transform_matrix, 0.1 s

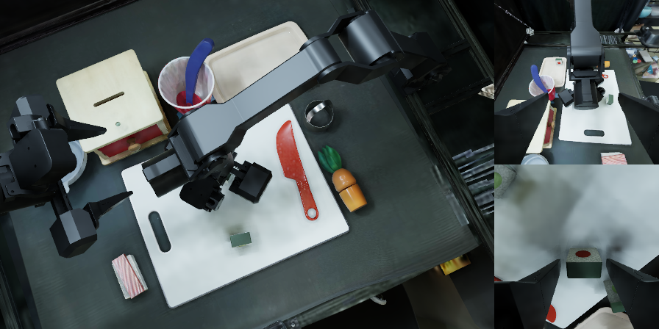R -15 -29 37, -1 -5 -100, 82 57 -3, 57. L -4 106 313, -1 -79 -61, -100 1 0, 86. Camera -195 7 870, 20 -10 -98, -44 -90 0
right matrix: -0.573 0.820 -0.006 -0.015 0.819 0.572 -0.051 -0.029 -0.039 -0.035 -0.999 0.037; gripper: 0.057
left matrix: -0.011 -1.000 -0.006 -0.004 -0.611 0.012 -0.791 0.106 0.791 -0.005 -0.611 0.313; gripper: 0.086

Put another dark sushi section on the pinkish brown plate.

right matrix: -0.572 0.820 -0.006 -0.015 0.820 0.571 -0.047 -0.030 -0.035 -0.032 -0.999 0.032; gripper: 0.045
left matrix: -0.011 -1.000 -0.007 -0.004 -0.611 0.012 -0.791 0.106 0.791 -0.005 -0.611 0.313
